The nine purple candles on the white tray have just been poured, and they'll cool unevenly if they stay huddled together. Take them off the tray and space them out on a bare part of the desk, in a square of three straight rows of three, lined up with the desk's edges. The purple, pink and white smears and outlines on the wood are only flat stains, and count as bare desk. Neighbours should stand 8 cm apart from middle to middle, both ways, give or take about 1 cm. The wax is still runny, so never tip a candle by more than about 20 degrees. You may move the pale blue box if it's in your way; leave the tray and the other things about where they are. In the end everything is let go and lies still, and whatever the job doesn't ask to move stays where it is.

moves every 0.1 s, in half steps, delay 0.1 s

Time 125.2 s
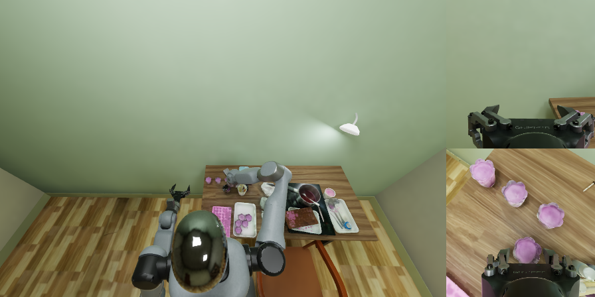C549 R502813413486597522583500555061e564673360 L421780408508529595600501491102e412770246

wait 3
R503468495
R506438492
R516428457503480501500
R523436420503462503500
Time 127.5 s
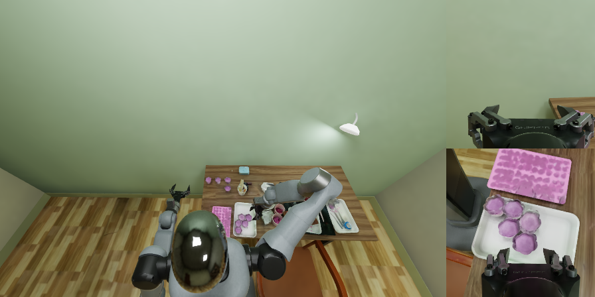C549 R542802356466594495485500599061e596651334 L421780408508529595600501491102e412770246

hold
R491524499
R482550497
R483556493
R486546496
R491530499
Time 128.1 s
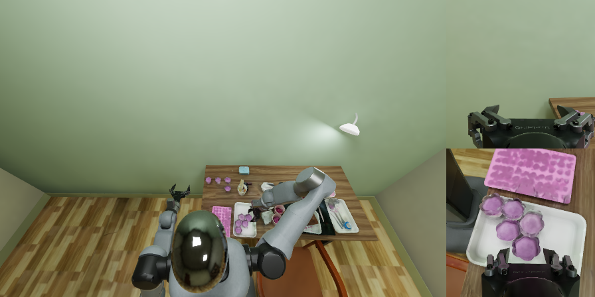C549 R539811355466594495486500599061e594657338 L421780408508529595600501491102e412770246

R494518500
R497508503500498500463
R499502504500500500463
R499500504500500500472
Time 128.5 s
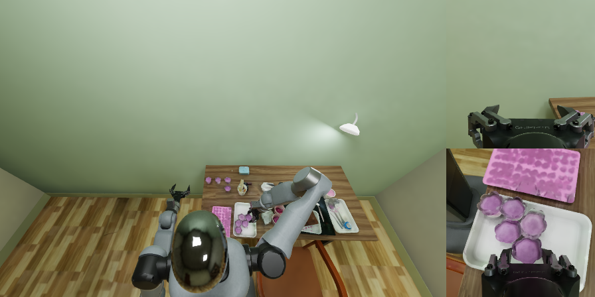C549 R538813355466594495485500599041e594659340 L421780408508529595600501491102e412770246

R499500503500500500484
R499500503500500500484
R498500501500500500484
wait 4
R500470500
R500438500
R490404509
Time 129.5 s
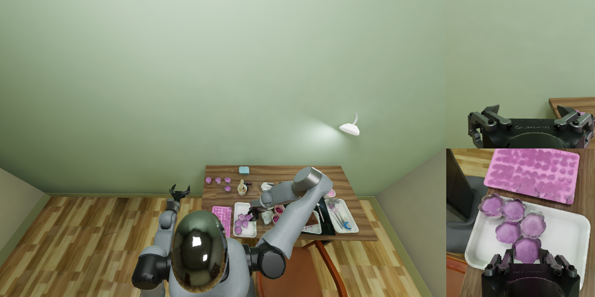C549 R538808355466594495485500599041e594655338 L421780408508529595600501491102e412770246

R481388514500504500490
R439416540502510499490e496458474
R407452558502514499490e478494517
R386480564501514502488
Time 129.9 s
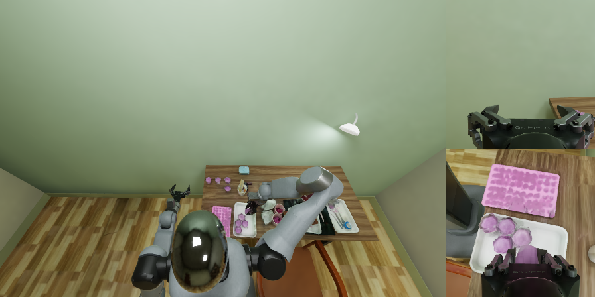C549 R527791361466594497493501600028e592646334 L421780408508529595600501491102e412770246

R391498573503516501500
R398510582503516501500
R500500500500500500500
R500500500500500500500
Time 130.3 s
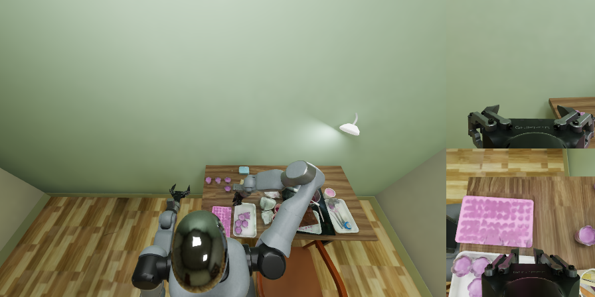C549 R512791372465594501499499600025e584650343 L421780408508529595600501491102e412770246

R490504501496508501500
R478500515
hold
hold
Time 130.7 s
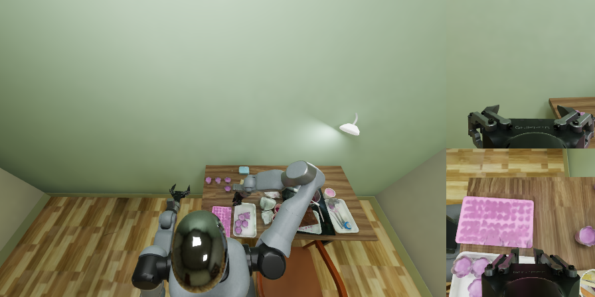C549 R511791372465594500503501600025e585650342 L421780408508529595600501491102e412770246

hold
hold
R529504491500502506540
R553508482500504515540
R587516469502508527535
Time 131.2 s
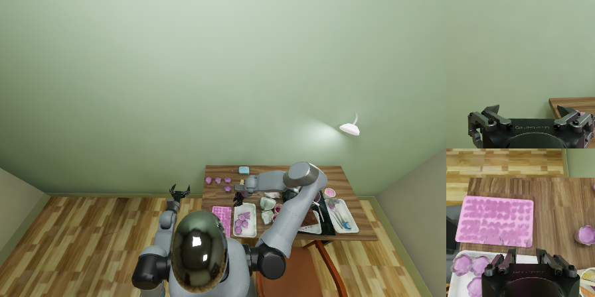C549 R516792371460592501503500600053e592652337 L421780408508529595600501491102e412770246

R600516463503510537516
R612526457500514542505
R612530463503514543500e612588380
R604546472503514537500e584592405
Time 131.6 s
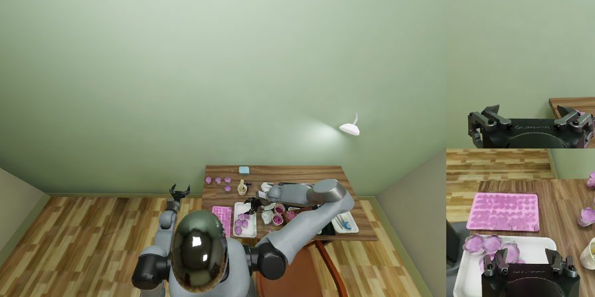C549 R535795363435576506508499600069e611663321 L421780408508529595600501491102e412770246

R594558477504514532500
R567556486501508518500
R548554492500506506500
R515524502e505528496
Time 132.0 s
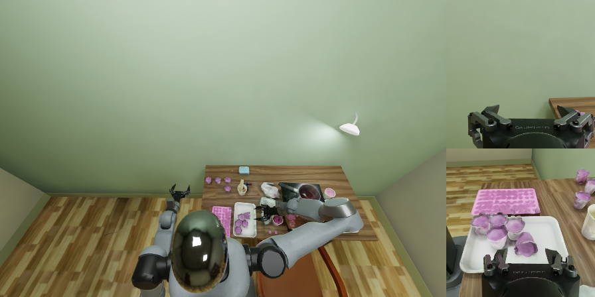C549 R548806360424564511514500599069e620676311 L421780408508529595600501491102e412770246

R506510500e505516490
hold
hold
hold
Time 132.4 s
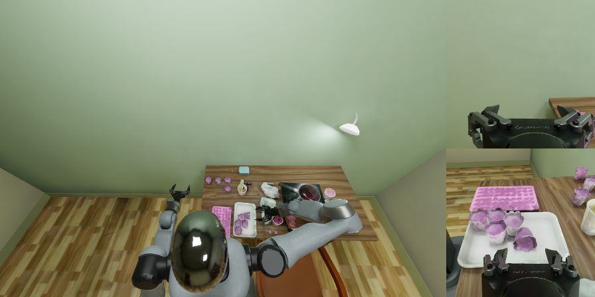C549 R549807360424564512515500599069e620679313 L421780408508529595600501491102e412770246

hold
R484514503
R466528504
R453534504
R453536502e485532534
R461532502e490532522
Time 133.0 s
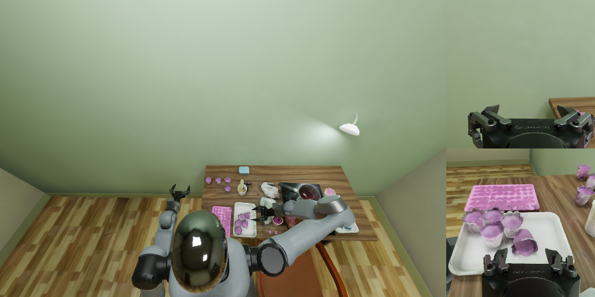C549 R541813361425565512515499599069e617682318 L421780408508529595600501491102e412770246

R470526503
R478518505
R484512503
R492506500500500500460
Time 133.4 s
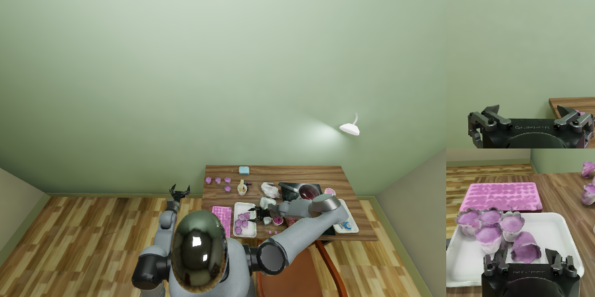C549 R537817361424565512515500599069e616686322 L421780408508529595600501491102e412770246

R496500501500500500460
R498500501500500500465
R498498501500500500484
R498498501500500500484
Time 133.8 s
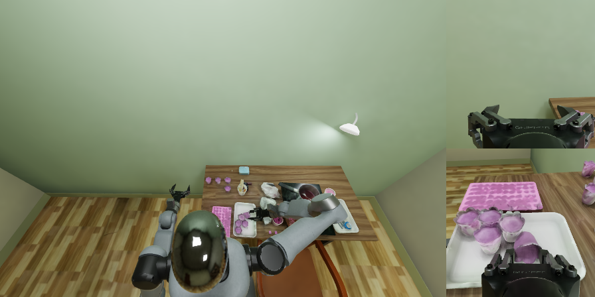C549 R537817361425565512515500599041e616686322 L421780408508529595600501491102e412770246

R498500501500500500484
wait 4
R515480500
R530462501
R530428508500492492490
R518402509499484484490
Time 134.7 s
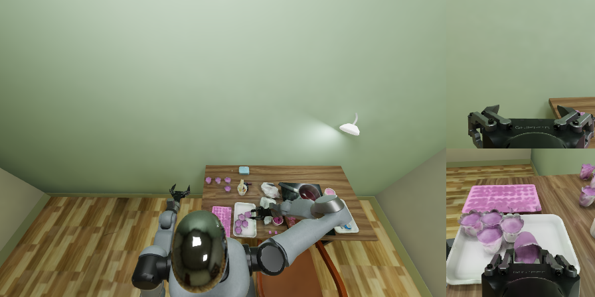C549 R541811360426567508512501599041e617681318 L421780408508529595600501491102e412770246

R481394527503476476490e506438467
R459412531503470470490e481436514
R431440536503466470490
R422470539505464467490
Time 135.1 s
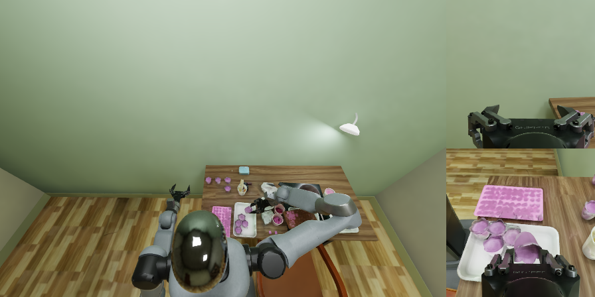C549 R536794366441581496494500600041e614669319 L421780408508529595600501491102e412770246

R421490530506464467490
R423496528506464467490
R427498527509466468490
R428498531511466467490
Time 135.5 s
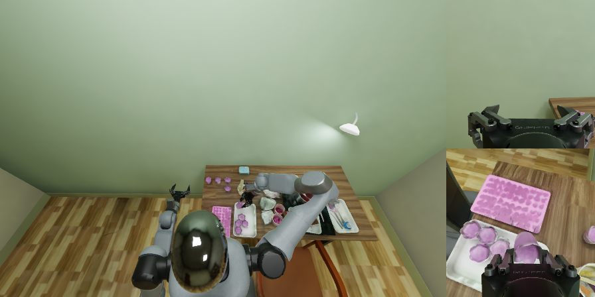C549 R521793372464593489470500595041e594659339 L421780408508529595600501491102e412770246

R433500533513466467490
R431500536515466468490
R433500540518466469490e381488549
R435500541518466471490
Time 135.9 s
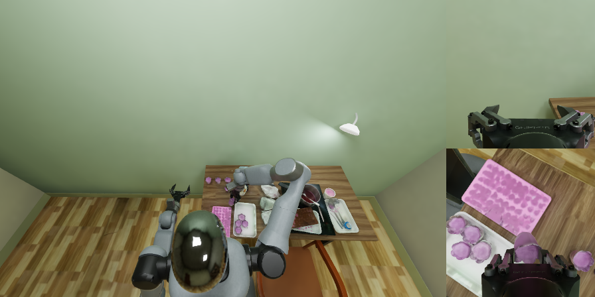C549 R508793379490599493448500586041e569654352 L421780408508529595600501491102e412770246

R437502547519466473490
R441502554521466473490
R444504561524468476490e411524523
R447506566526468477490e429536520
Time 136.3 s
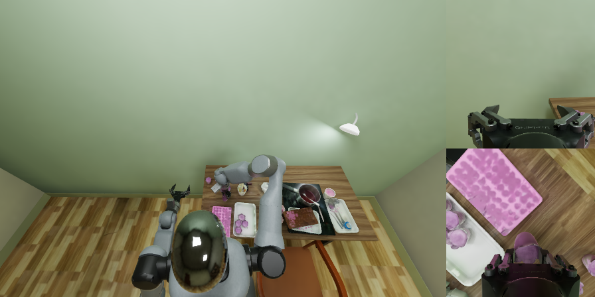C549 R497794390509599509429500570041e547654357 L421780408508529595600501491102e412770246

R450510568525468480490
R452510575525468480490
R461522585527468479490e481590527
R459536584528470483490e503620530
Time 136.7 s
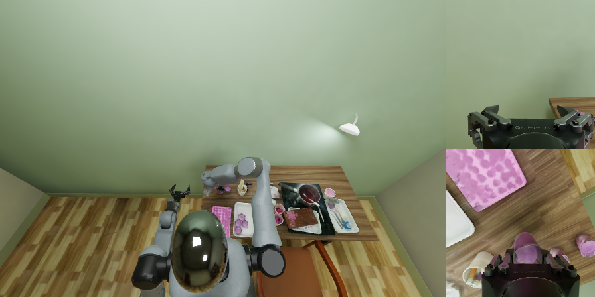C549 R489795407520592532414501551041e536665361 L421780408508529595600501491102e412770246

R464558553519482492490
R478572532510490497490
R493560517506496498490e504580507
R499548503
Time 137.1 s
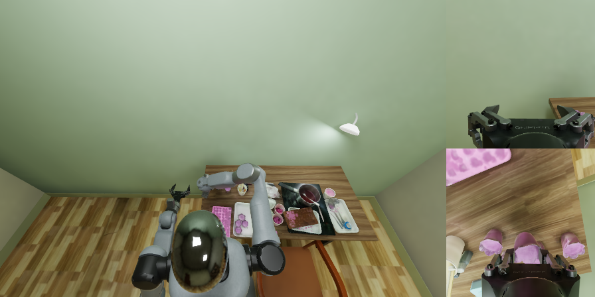C549 R483807415520588544409500541041e535683364 L421780408508529595600501491102e412770246

R500524500
R503506503
R501498504
R501498504
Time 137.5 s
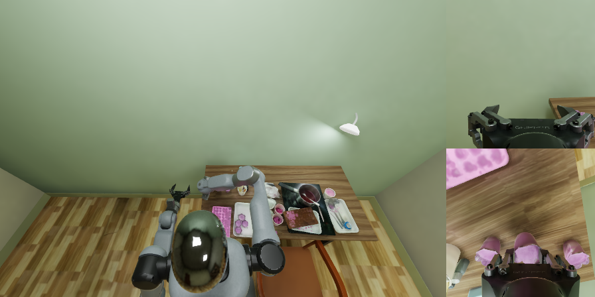C549 R483810415520588544409500542041e536688365 L421780408508529595600501491102e412770246

R501498504
R501498504
R501498504
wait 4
R500506500
R500512500
R499516498
R499516496e511528501
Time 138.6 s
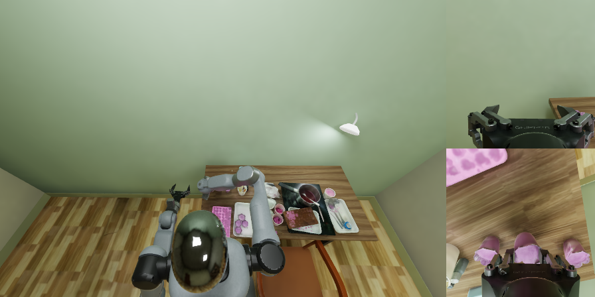C549 R483811416520588544409500542041e536689365 L421780408508529595600501491102e412770246

R499516496e515532500
R500516492
R501512496
R499508498
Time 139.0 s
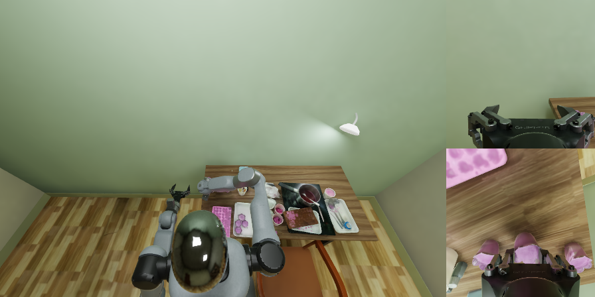C549 R483813416520588544409500542041e537693364 L421780408508529595600501491102e412770246

R499508498
R499506498e508514500
R499504496e508512500
R500504494
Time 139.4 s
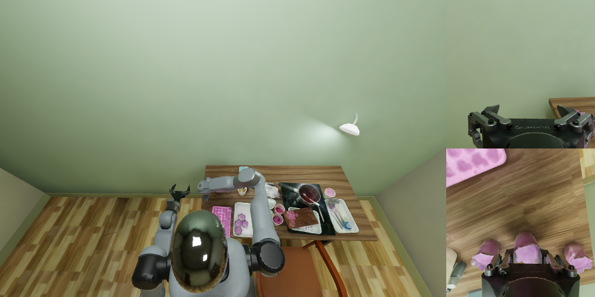C549 R483814416520587544409500542041e537694364 L421780408508529595600501491102e412770246

R499502496
R499502496
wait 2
R499502498498500501522
R499502498498500501522
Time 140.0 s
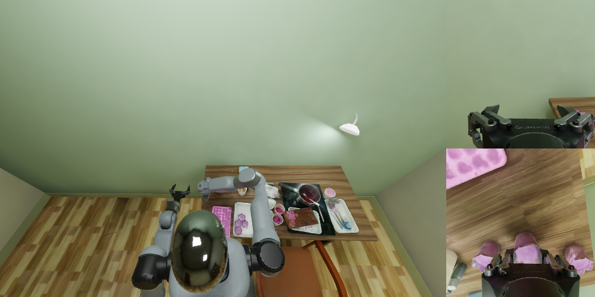C549 R483814415520588544409500541043e538695364 L421780408508529595600501491102e412770246

R503500501500500500518
R503500501500500500506
hold
hold
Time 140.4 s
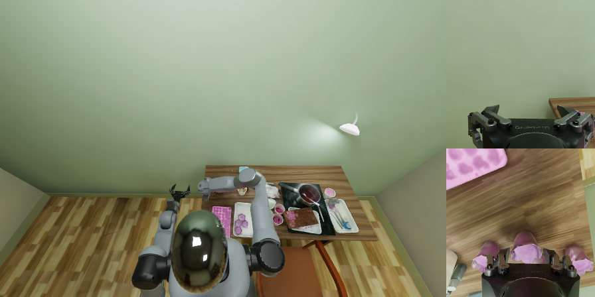C549 R483814415520588543409500542061e539693364 L421780408508529595600501491102e412770246

hold
R501466489
R500432479496500501500
R524428449480510510500
R551446420468520518500
R568472414465532521500
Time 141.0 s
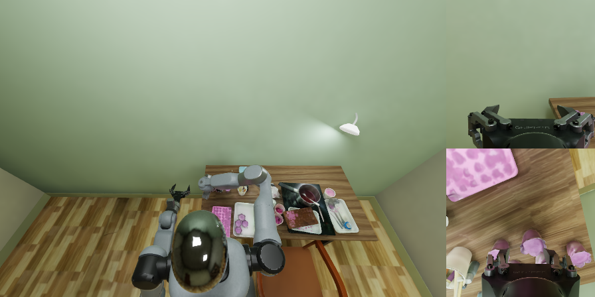C549 R489803405517594530413500549061e550688364 L421780408508529595600501491102e412770246

R560486417465536523500
R559494421468540526500
R559496425472544525500
R557496426475546527500e611500451
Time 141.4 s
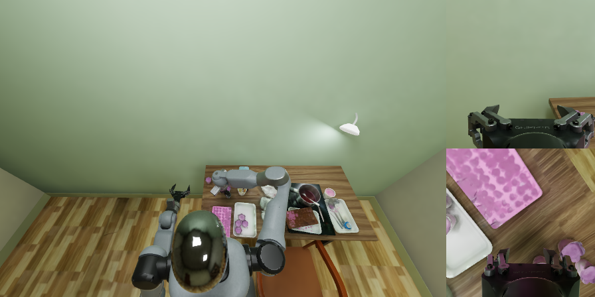C549 R501801389505600504430500572061e574688357 L421780408508529595600501491102e412770246

R551496428477548528500e611494441
R561494433483552526500
R558496430487554527500
R556498424490556528500e618502395
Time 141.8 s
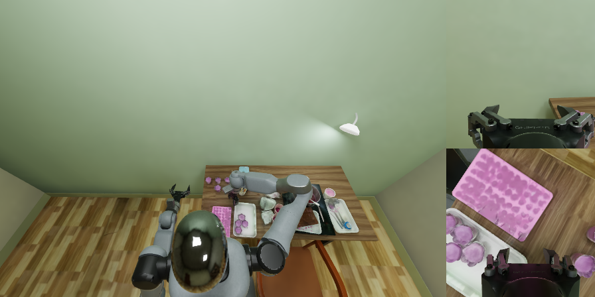C549 R512801375483598494461499592061e597689342 L421780408508529595600501491102e412770246

R556496422492556528500e608492381
R566496421494558523500
R564496415496560520500
R565498405499562517500
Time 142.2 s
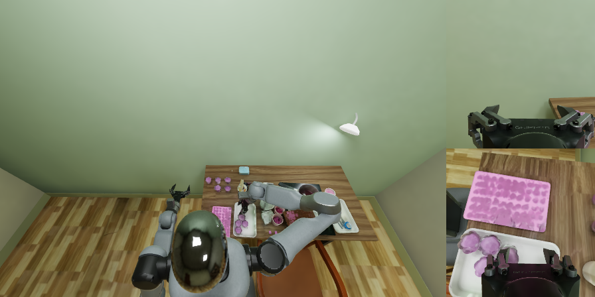C549 R524800361464593502504499600061e618690315 L421780408508529595600501491102e412770246

R566498402500562515500e560488314
R549510414499544511500e533484364
R530520434499524504500
R513512467499510503500
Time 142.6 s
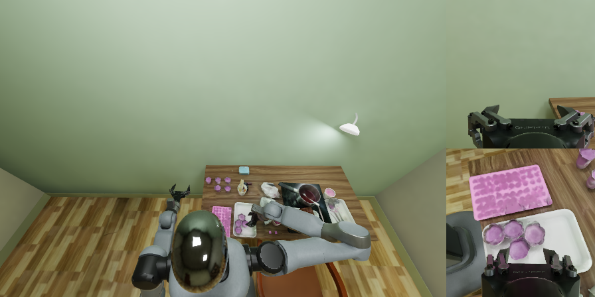C549 R535802346461591516535499593061e627689289 L421780408508529595600501491102e412770246

R502504487
hold
hold
hold
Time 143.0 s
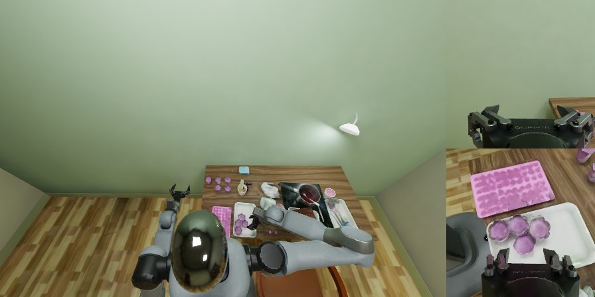C549 R535802344461591516537500593061e627690288 L421780408508529595600501491102e412770246

R489524504
R479548506
R480554502
R484548501
R490530501e485488559
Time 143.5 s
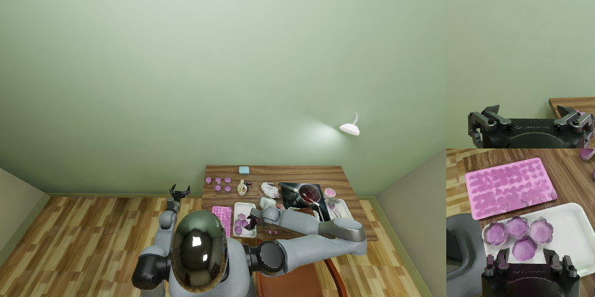C549 R531811346460590516537499593061e626690297 L421780408508529595600501491102e412770246

R496518499e488480548
R503506503501498497463
R501502502501500497463
R500500500500500500472
